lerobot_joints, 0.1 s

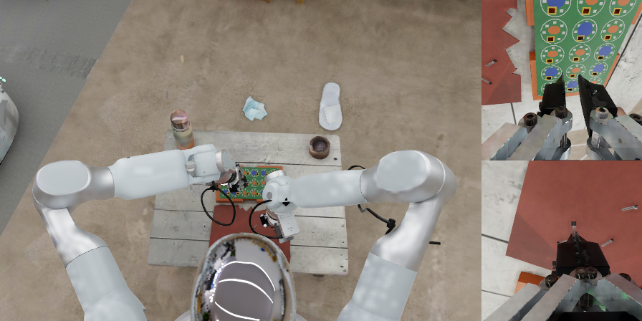R joints 57 71 -112 110 -18 23 -36, 383 -80 366, 5 2 -100, -36 93 0, 1. L joints -40 -56 87 -98 119 -38 -18, 511 12 408, 23 -36 -90, 97 10 21, 13. Camera -29 -4 1602, 46 3 -89, 5 -100 -1
{"right_j1.pos": 57.3, "right_j2.pos": 70.7, "right_j3.pos": -111.6, "right_j4.pos": 109.6, "right_j5.pos": -17.7, "right_j6.pos": 22.6, "right_j7.pos": -36.2, "right_grip.pos": 2, "left_j1.pos": -40.0, "left_j2.pos": -55.5, "left_j3.pos": 86.9, "left_j4.pos": -98.3, "left_j5.pos": 119.1, "left_j6.pos": -38.5, "left_j7.pos": -18.3, "left_grip.pos": 13}

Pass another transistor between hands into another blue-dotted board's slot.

{"right_j1.pos": 56.7, "right_j2.pos": 70.9, "right_j3.pos": -108.9, "right_j4.pos": 104.4, "right_j5.pos": -7.3, "right_j6.pos": 22.5, "right_j7.pos": -40.8, "right_grip.pos": 0, "left_j1.pos": -39.0, "left_j2.pos": -49.5, "left_j3.pos": 86.5, "left_j4.pos": -106.3, "left_j5.pos": 111.8, "left_j6.pos": -36.1, "left_j7.pos": -7.3, "left_grip.pos": 13}
